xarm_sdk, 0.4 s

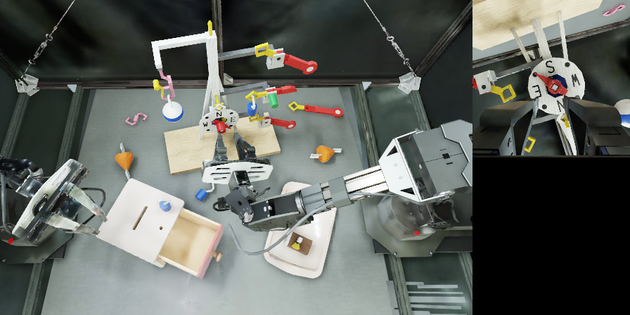R 148 -23 174, 93 22 -30, -12 94 30, 30. L -71 198 285, -46 -89 -1, -89 46 -1, 14. Camera -196 -27 821, 42 -2 -91, -2 -100 1
right.set_servo_cartesian([148.1, -22.5, 174.4, 135.0, 64.5, 145.3])
right.set_gripper_position(396)
left.set_servo_cartesian([-70.7, 197.7, 285.1, -147.7, -89.2, -149.5])
left.set_gripper_position(186)

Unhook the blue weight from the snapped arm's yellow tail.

right.set_servo_cartesian([154.8, -43.3, 176.5, 104.4, 25.8, 109.1])
right.set_gripper_position(404)
left.set_servo_cartesian([-70.6, 197.4, 285.0, -148.0, -89.1, -149.2])
left.set_gripper_position(196)
